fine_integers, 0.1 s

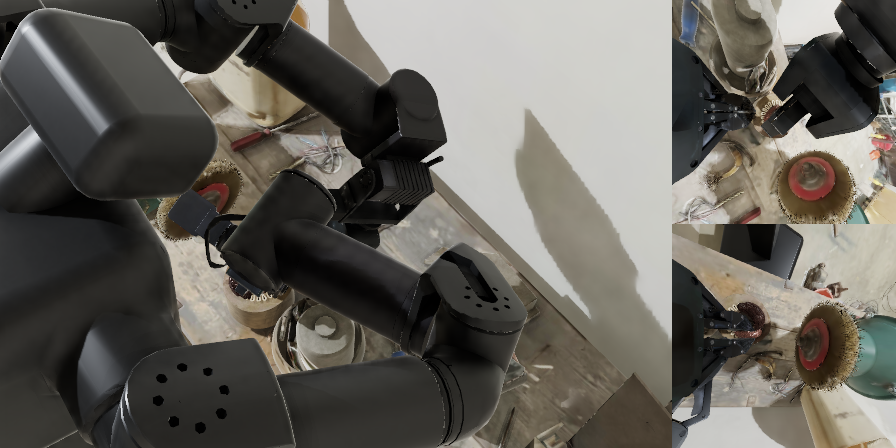R 237 113 95, 21 39 -90, 89 30 34, 12. L 278 76 84, -47 20 -86, 29 96 7, 0. Camera 12 -434 1200, 27 43 -86, 84 -54 0
23654,11294,9547,-16887,-24924,-7018,1161,27770,7601,8435,-3545,-25907,-1931,0

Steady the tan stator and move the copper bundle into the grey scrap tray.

23564,11257,10131,-16892,-24923,-7016,0,27769,7615,8440,-3532,-25914,-1926,0
